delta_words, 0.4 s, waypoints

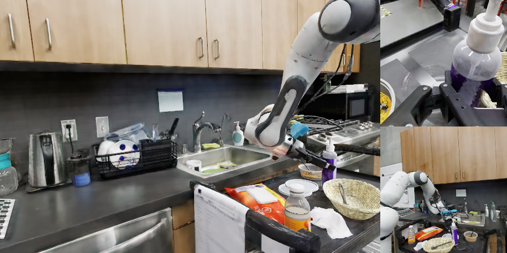R 507 283 853, 87 46 -19, -21 0 -98, 46. Camera 382, -1 12 99, 100 6 0

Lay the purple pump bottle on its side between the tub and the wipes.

R left 2 up 54 away 3 tipaway 0 close 40
